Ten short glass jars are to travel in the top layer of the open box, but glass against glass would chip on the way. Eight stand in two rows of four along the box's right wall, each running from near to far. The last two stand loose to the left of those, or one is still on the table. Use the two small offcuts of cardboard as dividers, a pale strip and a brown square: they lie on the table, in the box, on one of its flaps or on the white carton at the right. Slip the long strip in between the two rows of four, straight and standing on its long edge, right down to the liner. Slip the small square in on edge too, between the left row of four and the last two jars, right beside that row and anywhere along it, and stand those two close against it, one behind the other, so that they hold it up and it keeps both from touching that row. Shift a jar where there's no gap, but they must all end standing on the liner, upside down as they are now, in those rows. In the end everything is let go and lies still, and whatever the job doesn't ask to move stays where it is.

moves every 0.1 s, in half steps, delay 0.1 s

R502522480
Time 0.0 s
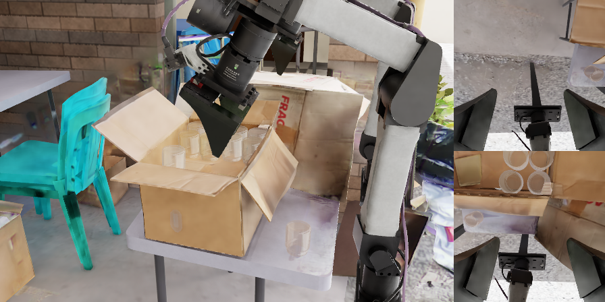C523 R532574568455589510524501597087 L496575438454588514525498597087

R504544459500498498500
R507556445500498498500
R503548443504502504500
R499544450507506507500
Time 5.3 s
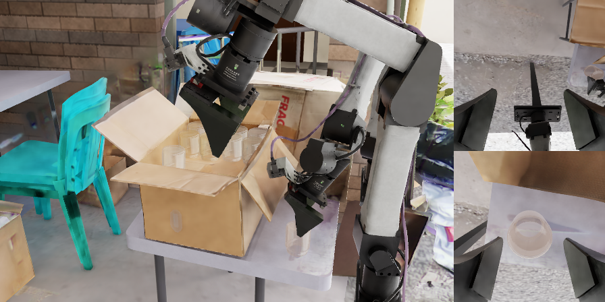C523 R539653501444582508513498599079 L496575438454588514525498597087

R493520495
R496520496
R496514496
R496512496
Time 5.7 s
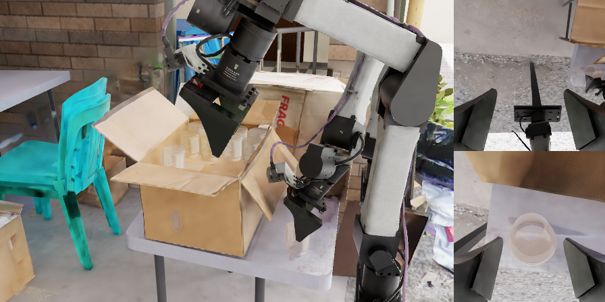C523 R539656501443582508513499599079 L496575438454588514525498597087

R496514498
R498514498
R498510498
R498504498
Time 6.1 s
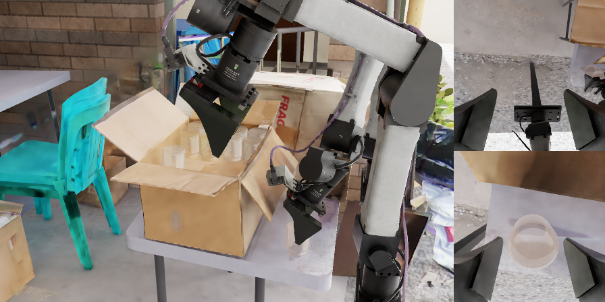C523 R539658501443582508513499599079 L496575438454588514525498597087

hold
hold
hold
hold
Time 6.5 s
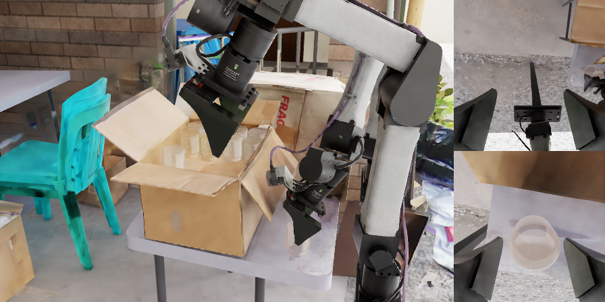C523 R538658500443582507513500599079 L496575438454588514525498597087

R500502502502500500467
R500502502502500500467
R500502500502500500480
R500500500500500500489
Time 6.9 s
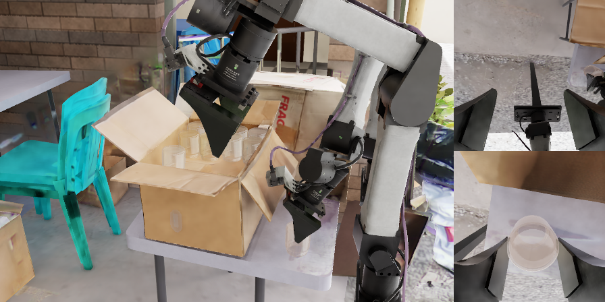C523 R538658501443582508513500599057 L496575438454588514525498597087

R500500500500500500489
R500500500500500500489
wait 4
R500478500
R500458500
R500444500
R496430496500498500490
R489400493498494498490
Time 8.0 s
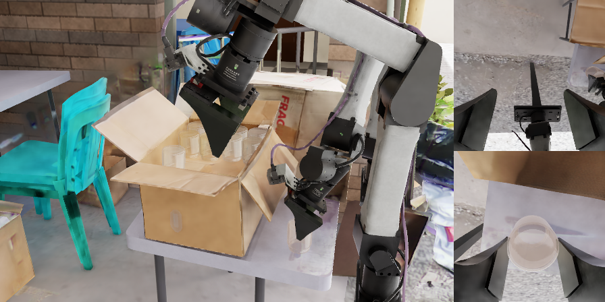C523 R539656502444582509513498599057 L496575438454588514525498597087

R490380499501490494490
R492366505503486488490
R497366514504482483490
R504374526506478477490
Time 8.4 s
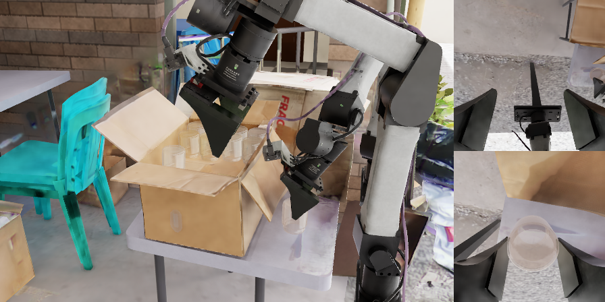C523 R535639499442581507511500599057 L496575438454588514525498597087

R509378533508474475490
R504380540506472475490
R498380544504468476490
R489386551502464476490
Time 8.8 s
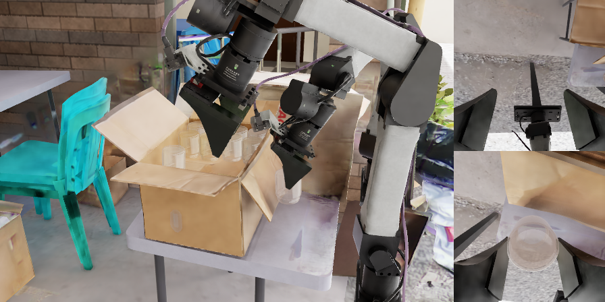C523 R530621503448585506505496600057 L496575438454588514525498597087

R483394556500460478490
R479418556498456478490
R477444554498454478490
R484464542496456480490
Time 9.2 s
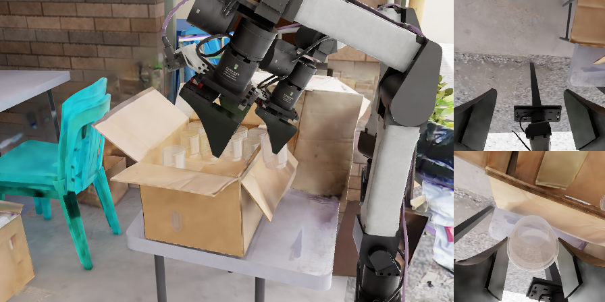C523 R522605514452588501495496600057 L496575438454588514525498597087

R478472538492456485490
R469472537489456491490
R467472533487458495490
R461480536488458499490
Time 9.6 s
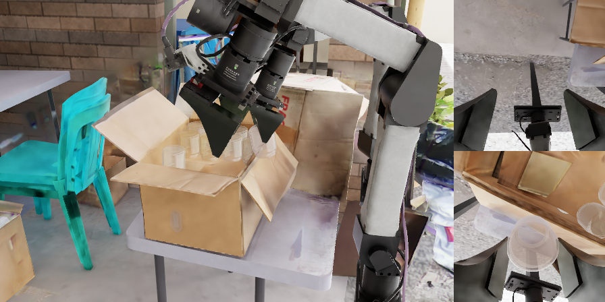C523 R515603525460591496480496598057 L496575438454588514525498597087

R457488534486456501490
R459492532486458503490
R453500531485458508490
R449504529483456514490
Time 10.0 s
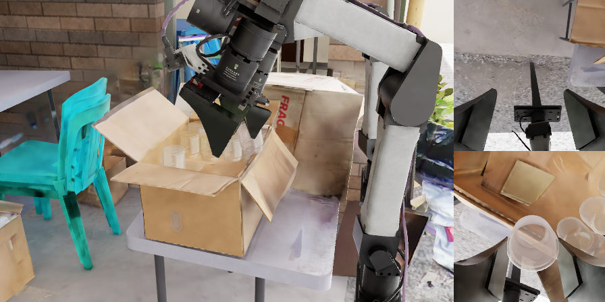C523 R509606534464593489468499595057 L496575438454588514525498597087

R446502523482460518490
R442514526484460522490
R441518518484458526490
R445518513485460528490
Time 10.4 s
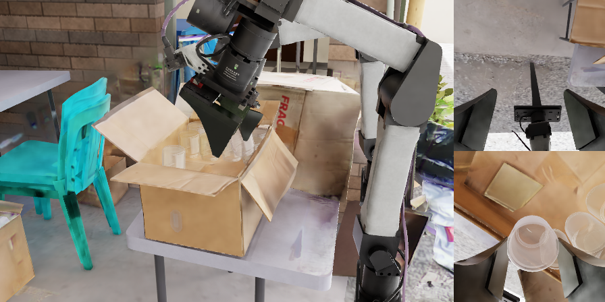C523 R504611540463591481457501590058 L496575438454588514525498597087

R458514504484466524490
R466514497486470523490
R471512491486472523490
R475512488486474523490
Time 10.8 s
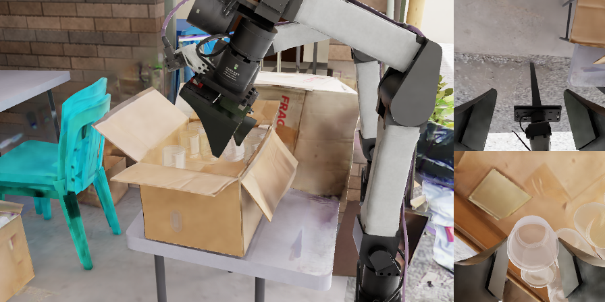C523 R499616544460588475447500585057 L496575438454588514525498597087

R475506490488476521490
R475500490488478521490
R475496490488480521490
R479500490488482519490
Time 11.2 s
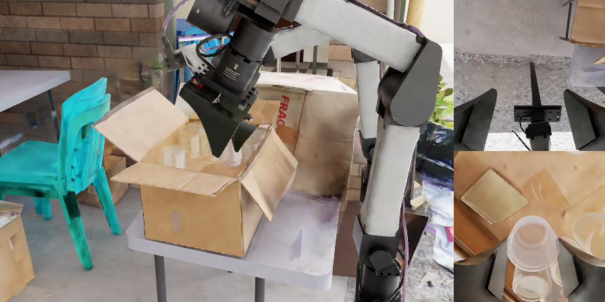C523 R498620544458586471441498581057 L496575438454588514525498597087

R481500492488482519490
R481496490488484517490
R481490490487486515490
R483486488487488513490
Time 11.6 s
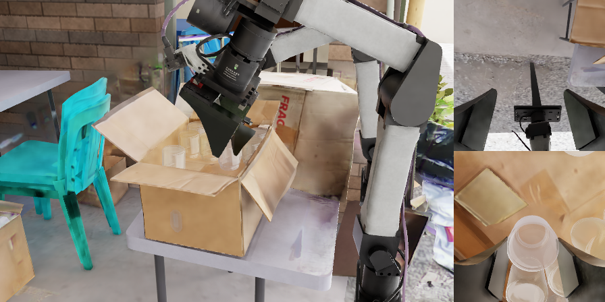C523 R497623545456584469438497579057 L496575438454588514525498597087

R487486485489488513490
R489486487489490511490
R491486487489490511490
R491484487489490509490
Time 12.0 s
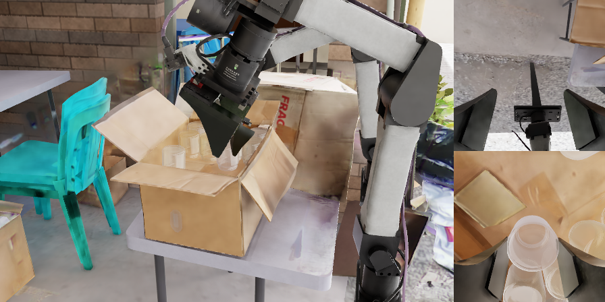C523 R497623545455584468438496578057 L496575438454588514525498597087

R491484487489492509490
R493486489491494507490
R495488490494496505490
R497490494
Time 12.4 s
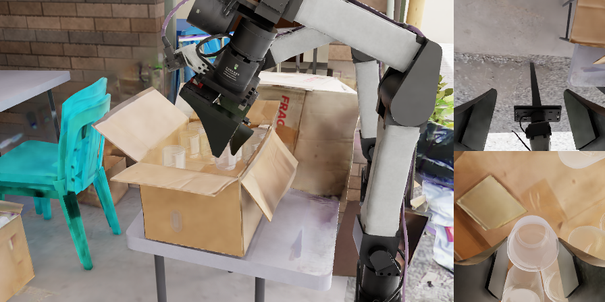C523 R496622544454581464435498576057 L496575438454588514525498597087

R498492496
R498494498
R498494500
R498494500
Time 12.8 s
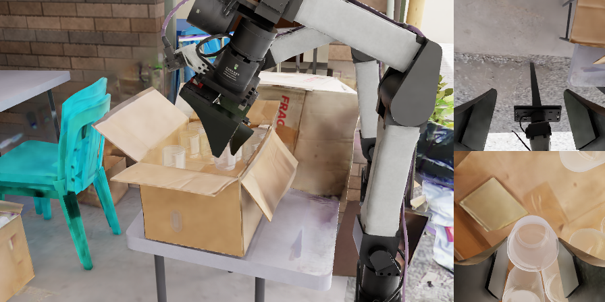C523 R495622543454580462435498576057 L496575438454588514525498597087

R498494500
R498494500
R498494500
R498494500
R498494500
R500494500
R500496502
R500496502
R500496502
R500496500
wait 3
R477500508500498500490
R453500513500494500490
R435504516500492498490
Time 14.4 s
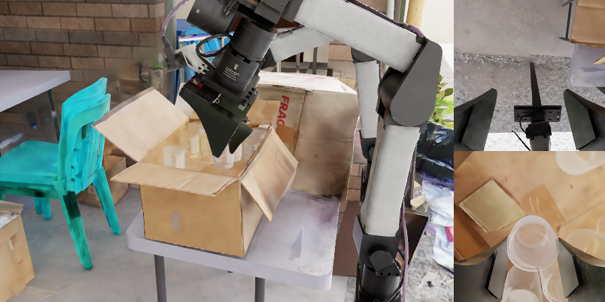C523 R493619544452579463435496576057 L496575438454588514525498597087

R441528516499490490490
R471546511496490484490
R485548510496490482490
R491542507494490484490
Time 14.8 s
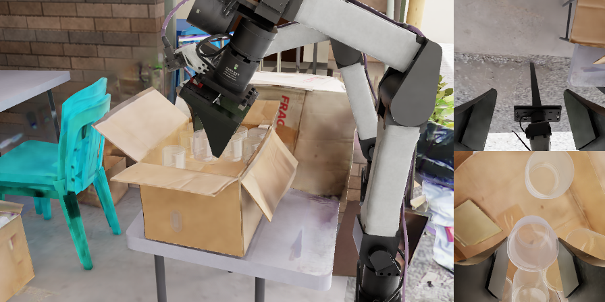C523 R481617546451579463433492574057 L496575438454588514525498597087

R486538505495492486490
R496538502495492486490
R506546501492494485490
R514550503492496483490
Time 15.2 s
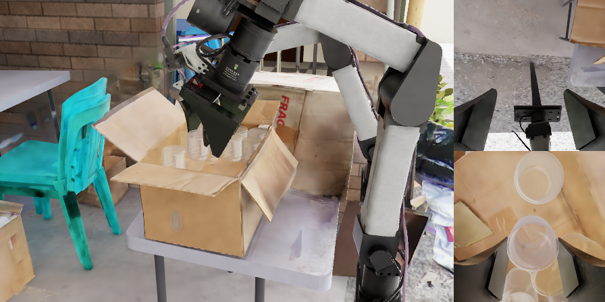C523 R478617548452580463431492572057 L496575438454588514525498597087

R514550503492496485490
R512552501492496485490
R510550499492496485490
R512554497492496485490
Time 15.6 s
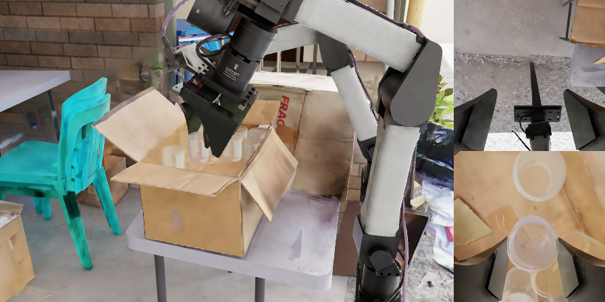C523 R478619549454580462431494572057 L496575438454588514525498597087

R512554497492496485490
R512548497493496487490
R512544497493496487490
R512542497493496487490
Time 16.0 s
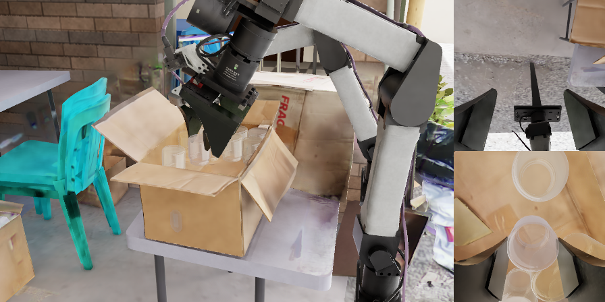C523 R478621549455581462431495572057 L496575438454588514525498597087

R512542497493496487490
R512540497493496489490
R512538497493498489490
R512534497493498491490
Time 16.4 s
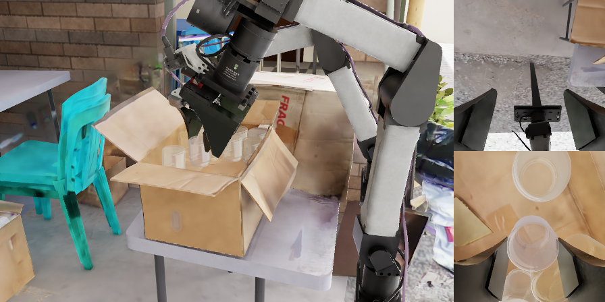C523 R478622549457581461430497572057 L496575438454588514525498597087

R512524497495498492490
R510514497497498494490
R508510497
R508508497
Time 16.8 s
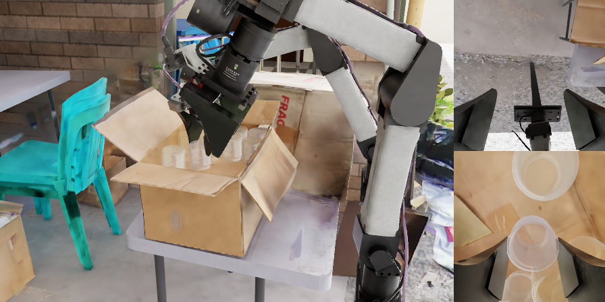C523 R479625549459581459429500571057 L496575438454588514525498597087

R506508497
R504508500
R504508500
R504508500
R504508500
R504508500
R504506500
R504506500
R504506500
R504506500
R504506500
R504506500
R504506500
R504506500
R504506500500500498514
R504506500
R502504500500500498496
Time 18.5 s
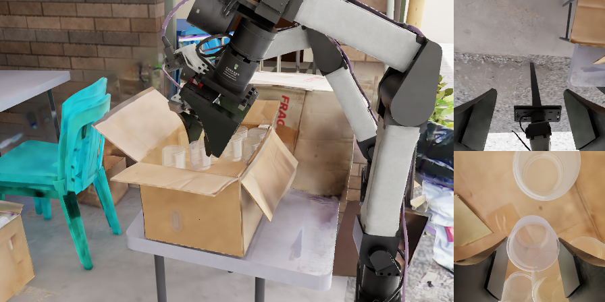C523 R480626548460582459429501571064 L496575438454588514525498597087

R494488501500500504487
R488476503501500508492
R488476501501500510500
R488476501501500510500
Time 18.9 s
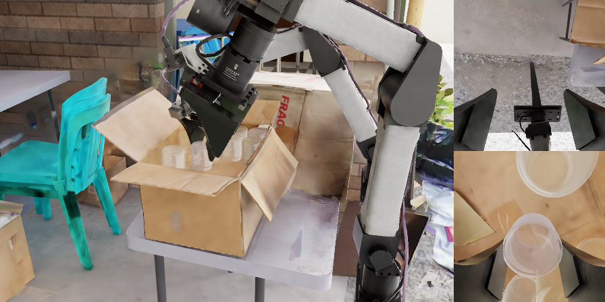C523 R481629548463583458429504571058 L496575438454588514525498597087

R488476503501500508500
R492478501501500508510
R492478501501500508510
R492478501501500506507
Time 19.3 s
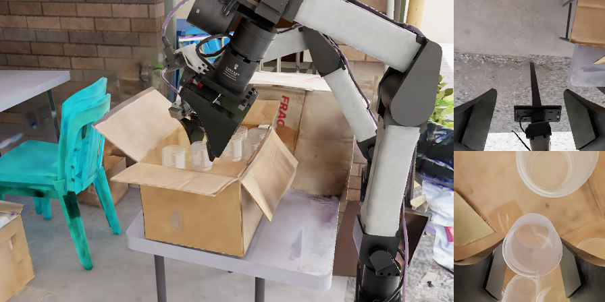C523 R481629548463583458429504571064 L496575438454588514525498597087

R492480501501500506500
R492480501501500506500
R494482501
R496470500503500508500
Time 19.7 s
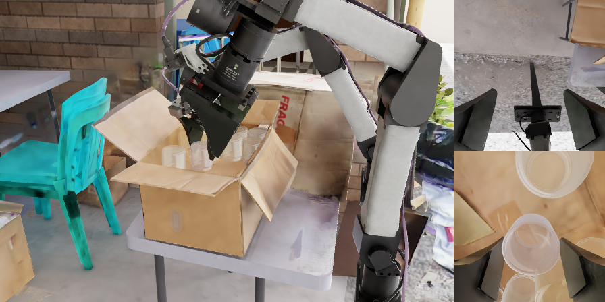C523 R480627548462582458429503571067 L496575438454588514525498597087

R496460500503500512500
R498440500504500516500
R500430500504500518500
R513446509503514512490
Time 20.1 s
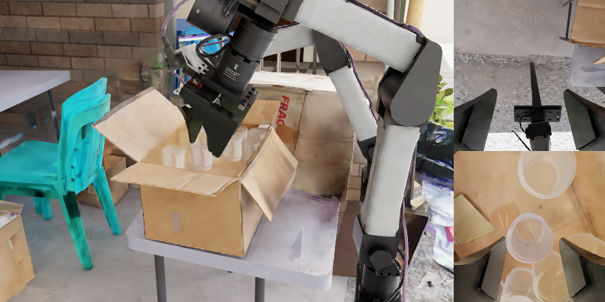C523 R480619548456580460429497571067 L496575438454588514525498597087

R526468518502526504490
R539498530502540496479
R542522544503552490486
R541532554503560488478
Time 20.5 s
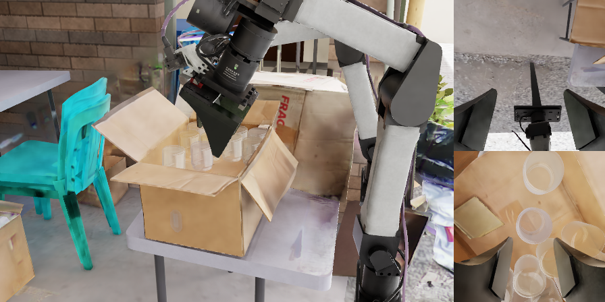C523 R486610549448578465438494579044 L496575438454588514525498597087

R538532557503562490486
R536526557503564492478
R536522559504566496486
R536522559504566498481
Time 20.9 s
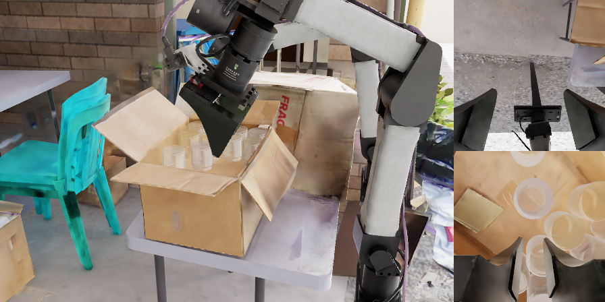C523 R492611554445580477458498591022 L496575438454588514525498597087

R536522559504566498489
R534522559502566500487
R534522559502566502495
R523524548504550502500
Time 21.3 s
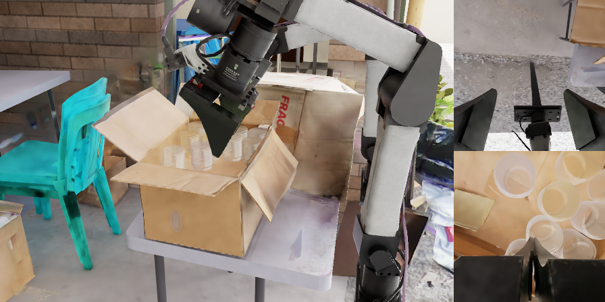C523 R499612559441581491484499599000 L496575438454588514525498597087

R518520544504548504500
R516520543504544504500
R520522544504544504500
R514520539504536502500
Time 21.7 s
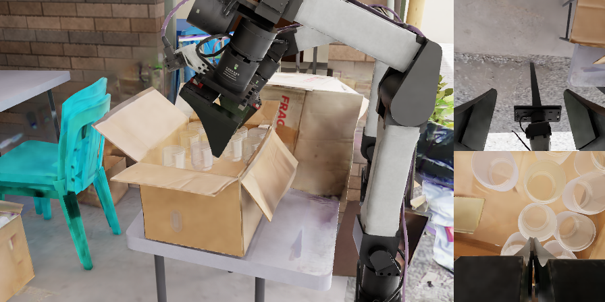C523 R504612563440580501503501600000 L496575438454588514525498597087

R508518537504532504500
R507520533504530504500
R511522535504530502500
R511520535506530501500
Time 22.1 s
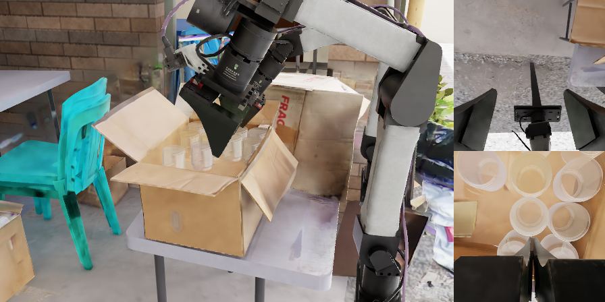C523 R506612565439579507515502599000 L496575438454588514525498597087

R511518535506530503500
R511520533506528503500
R507518531506524501500
R501518528506518501500
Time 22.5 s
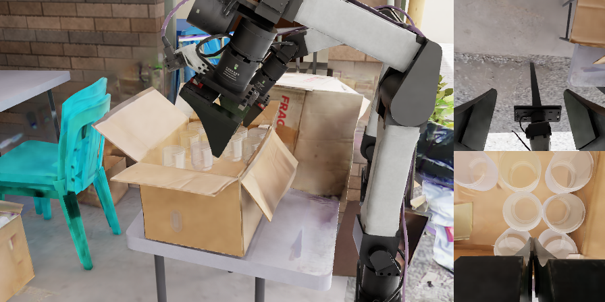C523 R509612567439578513524503597000 L496575438454588514525498597087

R498518524506514499500
R498518524508512499500
R498520522508512499500
R498518522508512499500
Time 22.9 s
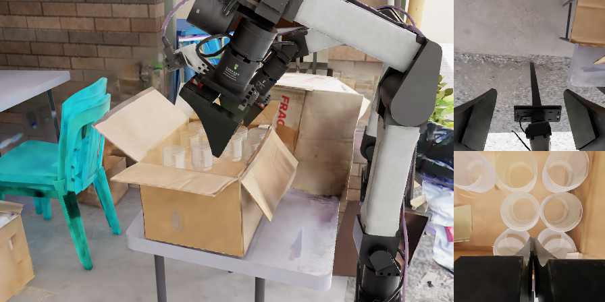C523 R509612568439578514526503597000 L496575438454588514525498597087

R498518518506510499500
R497512514504506500500
R497510508
R498508504
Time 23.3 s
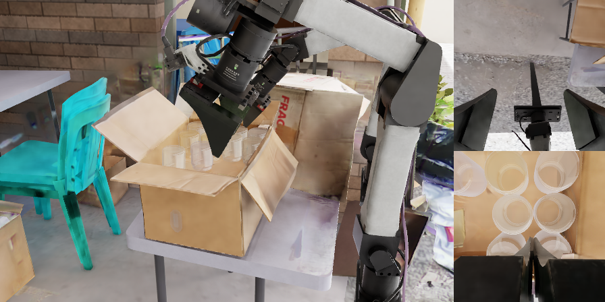C523 R509613570439577519530500595000 L496575438454588514525498597087

R500508500
R502510498
R502510498
R502508498
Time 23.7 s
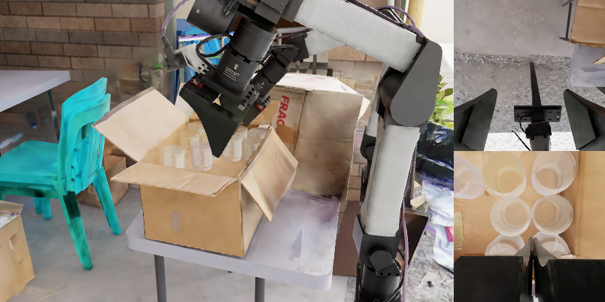C523 R508613571439577520531500595000 L496575438454588514525498597087

R500506498
hold
hold
hold
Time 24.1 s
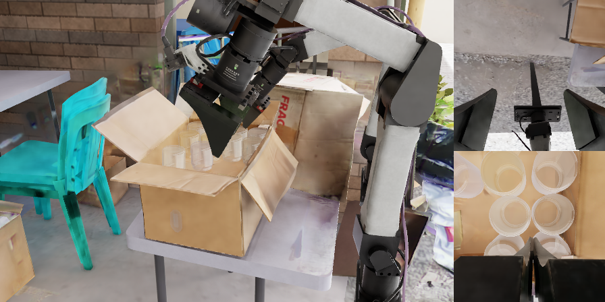C523 R508614571440578519531500595000 L496575438454588514525498597087

hold
R498512498498500496500
R496522498497500492500
R496532498495500488500
R494530501495500490500
R494522499497500492500
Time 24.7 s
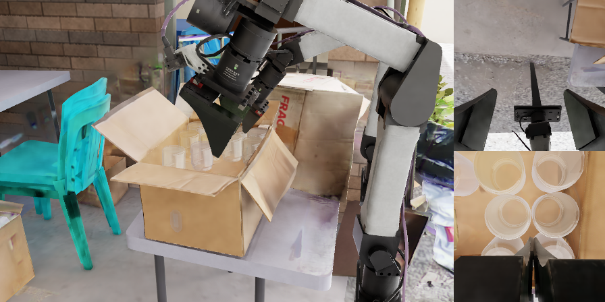C523 R508620571445581518531500595000 L496575438454588514525498597087

R492514499497500494500
R488504501
R484496504
R486490503
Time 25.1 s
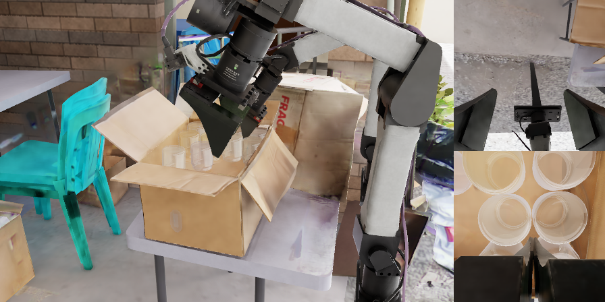C523 R508623571447583517531500595000 L496575438454588514525498597087

R488488503
R490486497
R489486491
R487486487
R487486485
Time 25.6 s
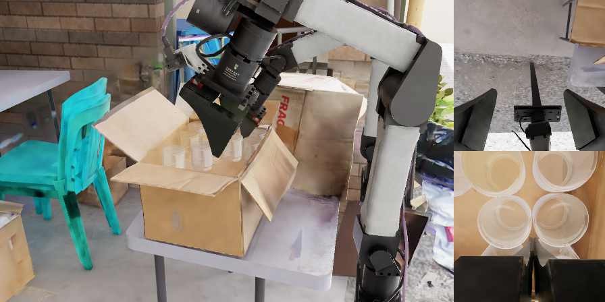C523 R508624571448584516531501595000 L496575438454588514525498597087

R486486481
R486486479
R489486485
R489486491
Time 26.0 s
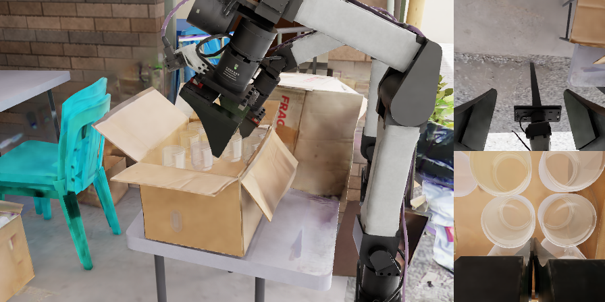C523 R507624568448584516531501595000 L496575438454588514525498597087

R491486495
R491486495
R491486495
R491486495
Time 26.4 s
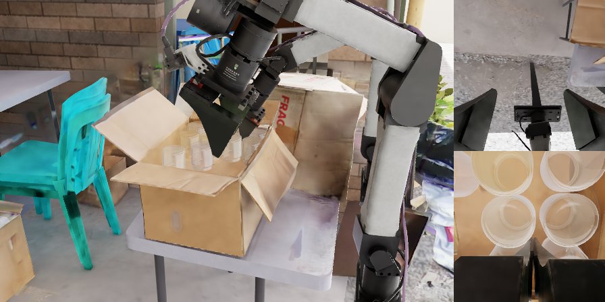C523 R507624568448584517531501595000 L496575438454588514525498597087

R492486497
R494488499
R498494498
hold
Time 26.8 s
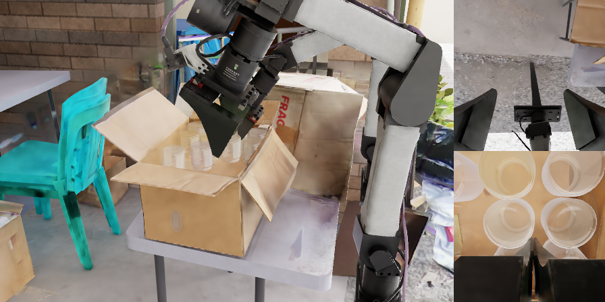C523 R505622568446582517531500595000 L496575438454588514525498597087

R506504497
R506502499
R504502500
hold
